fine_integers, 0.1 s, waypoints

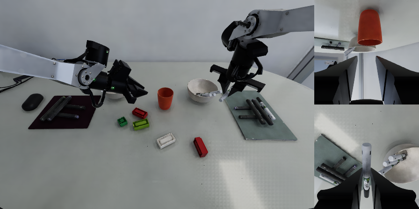R 404 -264 146, 15 -14 -98, 70 71 0, 13. L 410 54 151, 40 -73 -55, 88 48 1, 30. Camera 30 -1 463, 70 0 -71, 1 -100 0
40421,-26422,14583,11149,27232,-1128,1320,41011,5411,15124,11400,19035,-6014,3005

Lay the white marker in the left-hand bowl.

39679,-17439,14755,16569,24509,-1763,0,38912,-1678,14812,12892,16615,-8187,3540
